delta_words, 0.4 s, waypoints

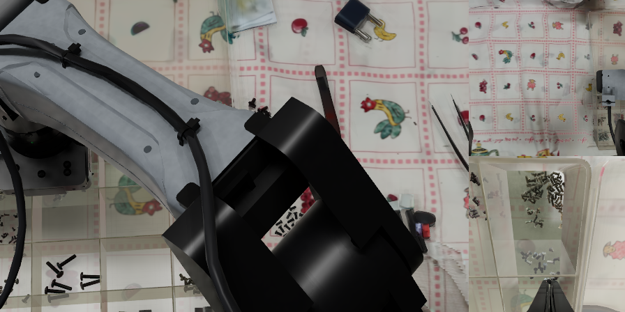R -149 781 283, -1 100 2, -7 -2 100, 3. L -340 531 248, -3 90 44, 100 2 4, 98. Camera 825, 0 94 35, 100 0 0

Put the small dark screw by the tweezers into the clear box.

R right 2 down 18 near 6 tipnear 2 tipright 1 close 1 L right 0 tipaway 0
